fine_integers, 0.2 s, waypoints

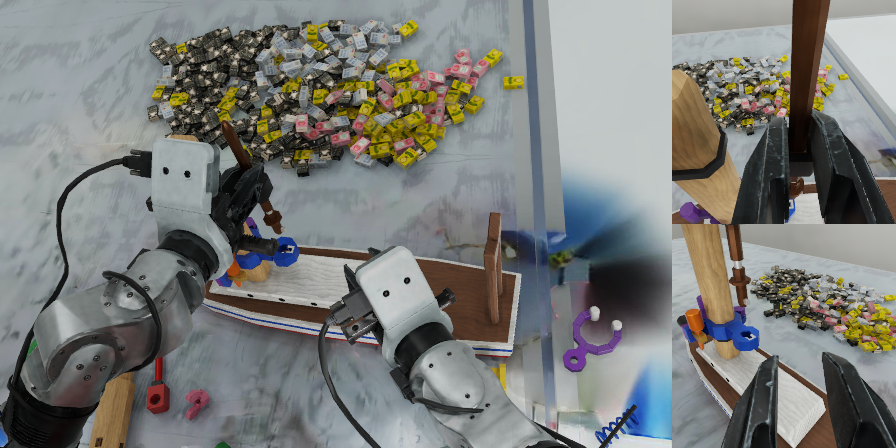R 319 -58 165, 79 59 -14, 60 -80 1, 22. L 365 38 250, 95 -17 -27, -18 -98 -1, 10. Camera 0 -198 717, 53 25 -81, 14 -97 -21
31896,-5779,16530,-19975,-6758,-17317,2221,36490,3783,25011,24130,-2324,18338,991

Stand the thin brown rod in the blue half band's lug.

31502,-6000,14687,-20070,-6413,-17749,2291,36880,3816,23986,24319,-2082,18482,0
